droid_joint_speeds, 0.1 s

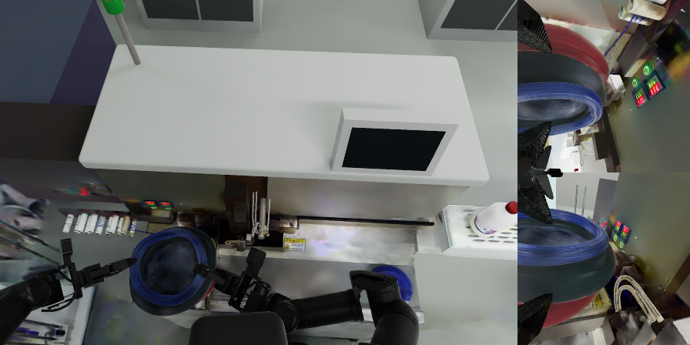R joints -48 -30 105 -114 -117 -36 -24, 354 142 196, 52 70 -49, -4 -56 -83, 95. L joints -21 83 -56 -84 108 31 -42, 371 346 197, 42 -77 -48, -6 -55 83, 95. Camera 75 -40 1342, 47 -1 -88, -2 -100 -1

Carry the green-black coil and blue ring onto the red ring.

[-0.07, -0.12, -0.01, -0.29, 0.06, -0.03, -0.20, 0.00, -0.02, 0.19, 0.03, -0.14, 0.05, 0.08, -0.03, 0.00]
